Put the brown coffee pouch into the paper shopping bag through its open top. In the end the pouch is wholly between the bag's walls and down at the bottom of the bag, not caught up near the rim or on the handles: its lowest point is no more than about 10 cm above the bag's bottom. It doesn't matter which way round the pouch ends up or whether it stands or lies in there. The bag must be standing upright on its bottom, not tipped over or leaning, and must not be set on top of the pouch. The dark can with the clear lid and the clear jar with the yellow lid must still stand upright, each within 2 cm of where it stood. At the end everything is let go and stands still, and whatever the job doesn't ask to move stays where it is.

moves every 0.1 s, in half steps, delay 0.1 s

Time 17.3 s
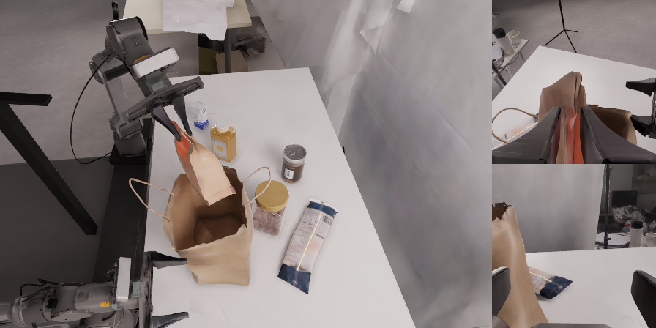C550 R467670308599508513512512401100 L468611359549548427413515452014

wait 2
L499516490504504501490
L495530480508508503490
L500558470513508508490
L505580465518506514490
L506578471516504514490
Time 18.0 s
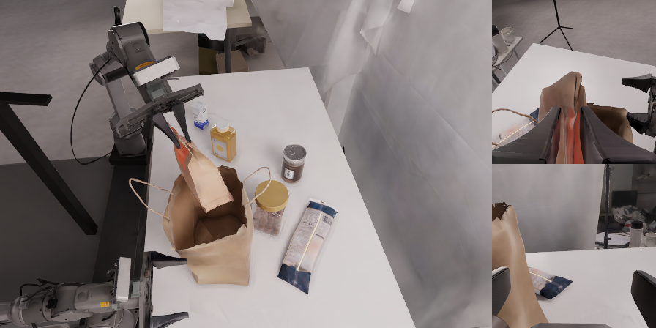C550 R467670308599508513512512401100 L468615356545551427412514455013

L513582476516500516490
L517582479515496518490
L516570484512494516490
L520576485513490518490
L524582486513488520490
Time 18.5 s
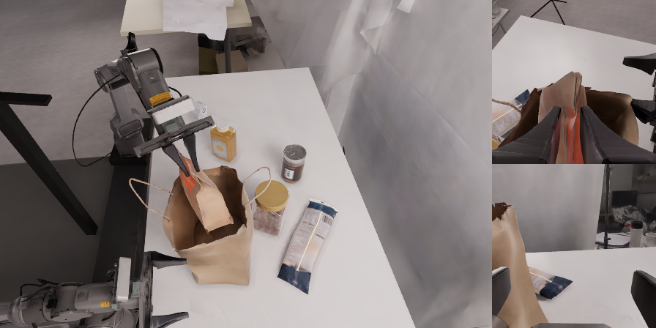C550 R467670308599508513512512401100 L471630350540561432411509456013

L523574491511488519490
L523580493513486518490
L526584496515486518490
L524574499512486516490
L522580497512486516490
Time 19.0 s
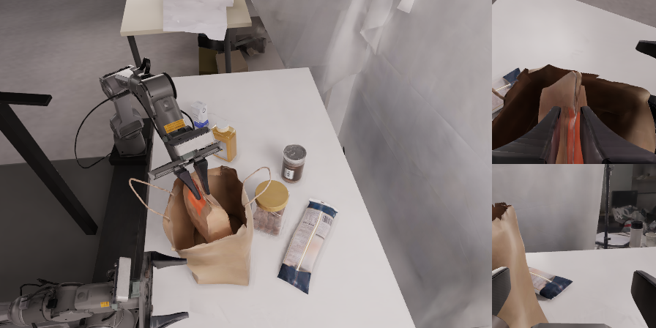C550 R467670308599508513512512401100 L475645347537570439414501450013

L522584499514486516490
L520570499512488512490
L522574497510482513490
L526578496508476513490
L520556497505480509490
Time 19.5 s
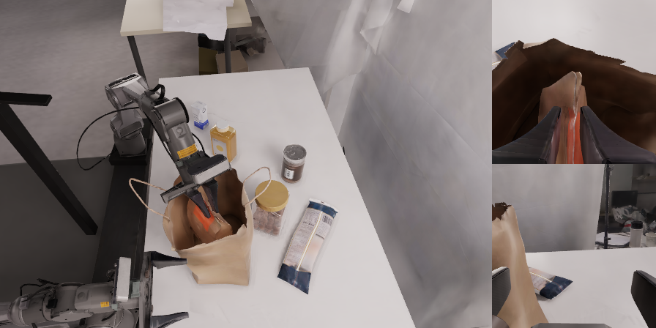C550 R467670308599508513512512401100 L478660345534578447418496442013

L517558504509480507490
L515558508513480506490
L511546508511484505490
L508548511512490502490
L504544514514496502490
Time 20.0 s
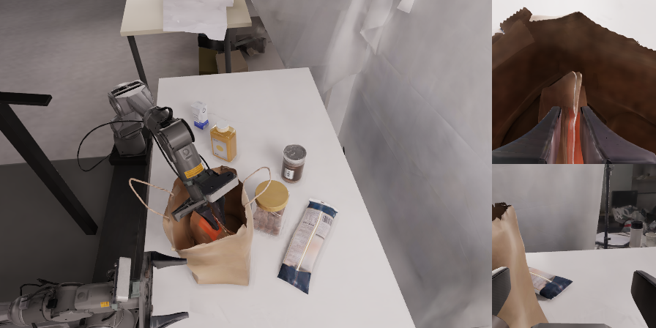C550 R467670308599508513512512401100 L481671344536582455426496433013

L502542512514498500490
L502532512512498500490
L501530510510500501490
L501526508508502501490
L501526506508502499490
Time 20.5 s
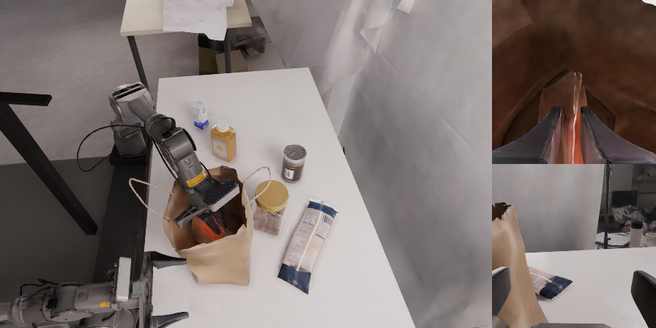C550 R467670308599508513512512401100 L481677345536584460426499432013

L499526508510504499490
L499526506510504499490
L499526508510504499490
L501522508508504499490
L501516508508502499490
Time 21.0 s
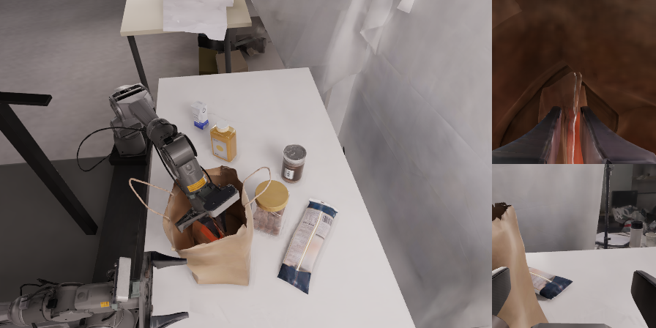C550 R467670308599508513512512401100 L481681344535585461425500434013

L501510508508502499490
L499506510506500499490
L499504510
L499502510
L499502508
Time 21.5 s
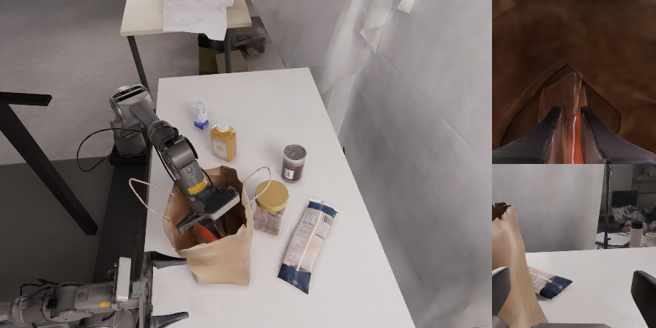C550 R467670308599508513512512401100 L481682345535586462425502434013

L499502508
L497502507
L497500505
L498496502
L498496502
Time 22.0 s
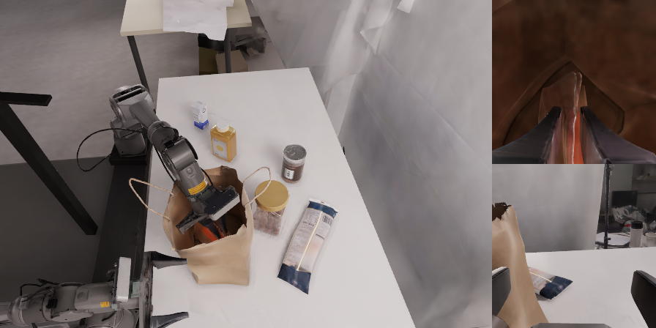C550 R467670308599508513512512401100 L481683345535586464425503434013

L500496500
L500496500
hold
hold
hold
L500500498500500500527
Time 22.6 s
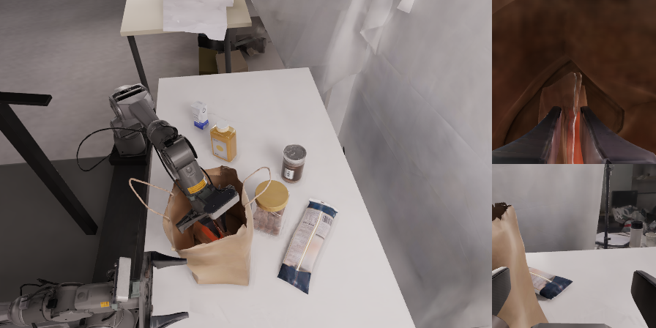C550 R467670308599508513512512401100 L481683346535586464425503434013

L500500498500500500527
L500500498500500500520
L502508500
L500500502501498504500
L501488504497494505500
